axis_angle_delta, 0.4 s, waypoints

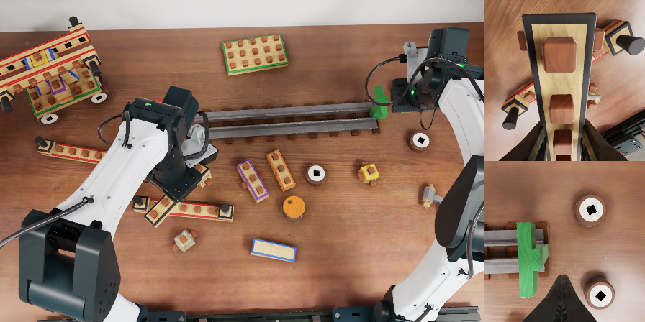R 460 -334 120, 39 -5 -92, 0 -100 5, 0. L 261 160 124, -16 2 -99, -66 -74 9, 31. Camera 31 29 898, 35 0 -94, -3 -100 -1

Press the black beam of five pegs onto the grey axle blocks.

right position: 0.0 0.0 -0.2; rotation: -0.29 0.86 -0.42 0.5
left position: -4.6 -2.7 1.7; rotation: -0.19 0.12 -0.97 47.3; gripper: 0.0
